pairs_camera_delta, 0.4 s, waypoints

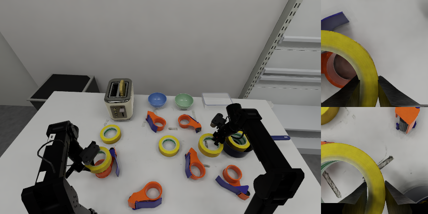R 283 161 802, -29 50 82, 66 -52 55, 22. L -315 272 692, 25 76 60, -39 65 -66, 21. Camera 802, 2 -70 -72

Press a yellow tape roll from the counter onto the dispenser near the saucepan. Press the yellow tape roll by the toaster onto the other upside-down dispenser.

R: position x=+40 y=+22 z=-20 rotation rx=+1.3 ry=-1.6 rz=-0.5 grip=-22 | L: position x=+0 y=+11 z=+0 rotation rx=+0.1 ry=+0.1 rz=+0.6 grip=-21
